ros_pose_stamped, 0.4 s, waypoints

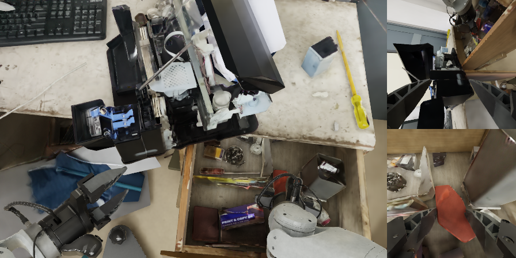R 361 -238 -132, 56 -15 -81, -18 -98 5, 59. L 287 127 93, 76 -60 -24, -24 9 -97, 78. Camera 98 -35 783, 42 5 -91, 12 -99 0
right_pose: {position: {x: 0.3610, y: -0.2384, z: -0.1317}, orientation: {x: 0.949, y: -0.077, z: 0.300, w: 0.052}}
right_gripper: {position: 0.0586}
left_pose: {position: {x: 0.2866, y: 0.1274, z: 0.0932}, orientation: {x: -0.373, y: 0.695, z: -0.563, w: 0.246}}
left_gripper: {position: 0.0785}

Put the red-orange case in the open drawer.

right_pose: {position: {x: 0.3588, y: -0.2366, z: -0.1397}, orientation: {x: 0.949, y: -0.073, z: 0.302, w: 0.049}}
right_gripper: {position: 0.0716}
left_pose: {position: {x: 0.2862, y: 0.1279, z: 0.0923}, orientation: {x: -0.373, y: 0.695, z: -0.563, w: 0.246}}
left_gripper: {position: 0.0788}
